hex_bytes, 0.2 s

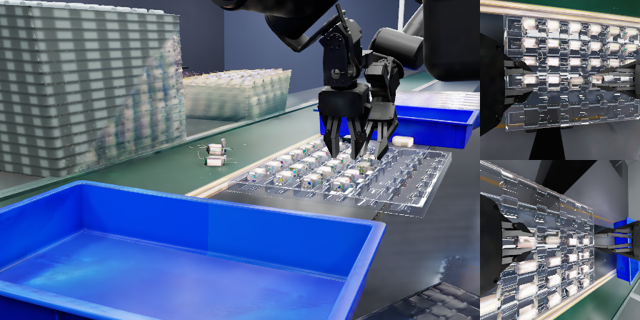R 293 236 1146, -28 78 -55, -89 0 45, 26. L 196 188 950, 10 97 20, 89 0 -45, 30. Camera 264, 0 21 98, 100 0 0

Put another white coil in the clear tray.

7E880181D800800800FFF800800800800800800B9B
